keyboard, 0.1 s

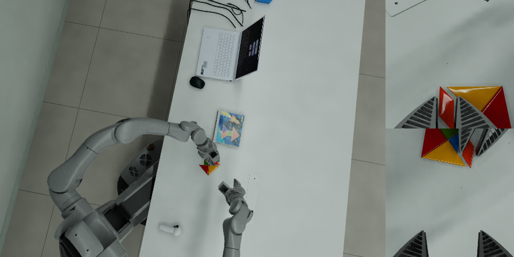R 211 1394 -131, 4 98 22, 63 -19 75, 65. L 131 1453 1, 35 83 -43, -77 0 -64, 23. Camera 1477, 0 99 13, 100 0 0

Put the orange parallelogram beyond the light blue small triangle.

L> d7 r1 w5
